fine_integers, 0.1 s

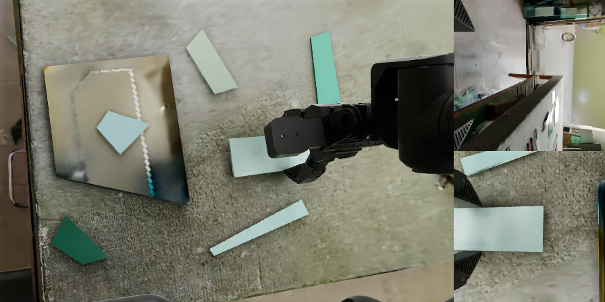R 288 -416 25, 0 0 -100, 100 3 0, 61. L 584 235 75, 94 -14 -30, -15 -99 1, 108. Camera 158 -1 845, 16 -34 -93, -13 -94 33
28799,-41563,2466,-21882,-22519,68,6099,58357,23482,7507,24533,-1702,17940,10780

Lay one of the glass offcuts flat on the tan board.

29042,-41141,5346,-21908,-22511,58,5126,58357,23483,7507,24533,-1702,17940,10780
